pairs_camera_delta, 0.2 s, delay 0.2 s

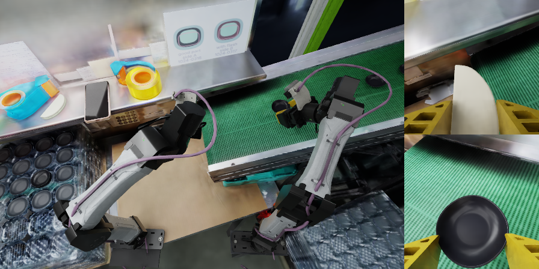R 282 -85 735, -41 -20 89, 76 -61 21, 54. L -41 -61 675, 12 -47 88, 99 11 -7, 37. Camera 927, -2 -52 -85

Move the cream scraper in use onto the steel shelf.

R: position x=-57 y=+28 z=-8 rotation rx=-2.0 ry=-6.4 rz=-7.3 grip=-7 | L: position x=+15 y=-34 z=-4 rotation rx=-1.3 ry=+0.9 rz=+3.5 grip=-7
